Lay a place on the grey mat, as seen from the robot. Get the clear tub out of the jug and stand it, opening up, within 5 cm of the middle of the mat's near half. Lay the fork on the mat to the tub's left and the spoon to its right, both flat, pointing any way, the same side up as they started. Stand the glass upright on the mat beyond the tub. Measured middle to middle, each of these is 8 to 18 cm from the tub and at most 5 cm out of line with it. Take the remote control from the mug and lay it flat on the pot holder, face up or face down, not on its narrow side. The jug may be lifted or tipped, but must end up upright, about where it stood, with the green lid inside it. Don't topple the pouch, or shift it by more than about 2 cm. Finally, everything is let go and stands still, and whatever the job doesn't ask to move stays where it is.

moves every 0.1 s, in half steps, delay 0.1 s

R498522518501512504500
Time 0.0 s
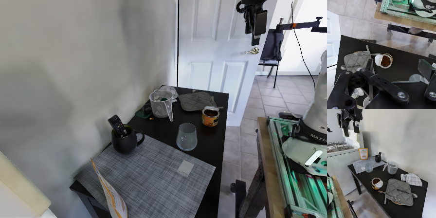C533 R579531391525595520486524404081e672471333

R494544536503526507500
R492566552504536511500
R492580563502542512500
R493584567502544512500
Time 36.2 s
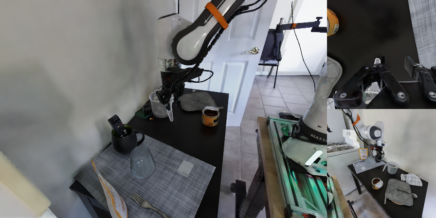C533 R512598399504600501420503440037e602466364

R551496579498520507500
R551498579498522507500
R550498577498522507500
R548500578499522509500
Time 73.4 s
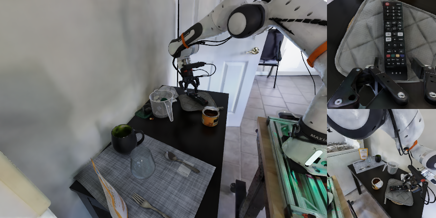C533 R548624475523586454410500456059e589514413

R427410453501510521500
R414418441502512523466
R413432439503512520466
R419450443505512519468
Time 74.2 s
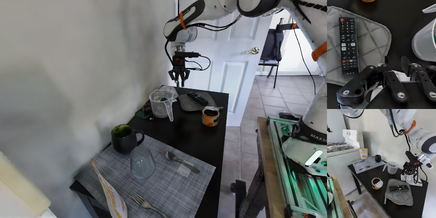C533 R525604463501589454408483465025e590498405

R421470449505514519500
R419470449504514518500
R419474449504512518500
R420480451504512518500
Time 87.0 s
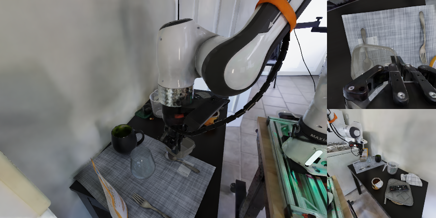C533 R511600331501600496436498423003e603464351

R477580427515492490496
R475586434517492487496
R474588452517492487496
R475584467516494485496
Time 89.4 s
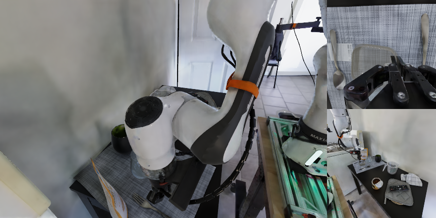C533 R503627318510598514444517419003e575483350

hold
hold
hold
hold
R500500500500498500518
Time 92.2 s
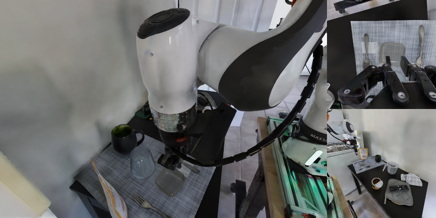C533 R515591321509598516444519420021e603464346

R528490511
R520498507495498498500
R515500505492498496500
R512498504493498498500
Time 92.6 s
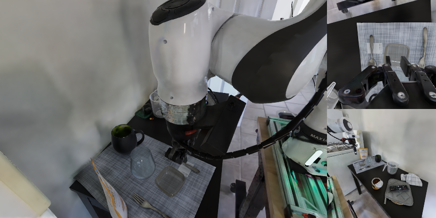C533 R517590322510598516444519419021e608463345

R510496503
R507494502
R504496499
R499498498
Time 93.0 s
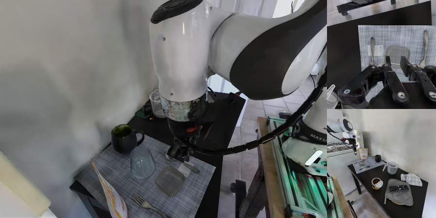C533 R519589322511598515445518419021e609462345

R497500497
R495502498
R496502500
R497502499
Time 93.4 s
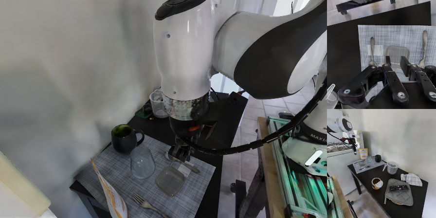C533 R519589322510598515445517418021e610462344

hold
hold
hold
hold
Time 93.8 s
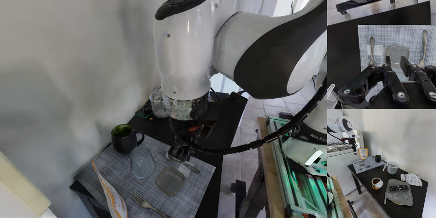C533 R519589322509598514445517419021e610462344

hold
hold
hold
hold
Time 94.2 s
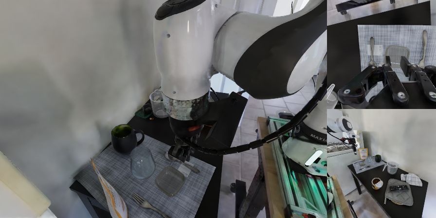C533 R519589322509599514445517419021e610462344

hold
hold
hold
hold
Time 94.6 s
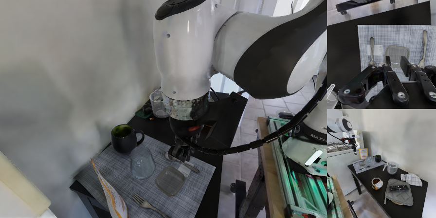C533 R519589322509599514445517419021e610462344

done
